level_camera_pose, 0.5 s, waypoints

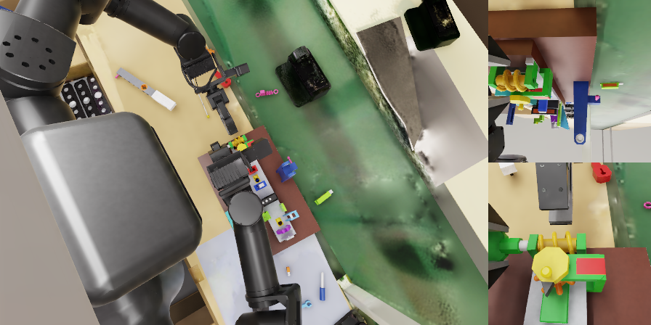R -80 874 189, -23 87 44, 40 49 -77, 30. L -39 863 259, 43 34 -83, 16 -94 -30, 32. Camera 973, 0 98 18, 100 0 0
R480718297477587544540549423030 L490716315543534417516406470032

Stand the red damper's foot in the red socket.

R481719298477587544540549423017 L490716315543534417516406470031
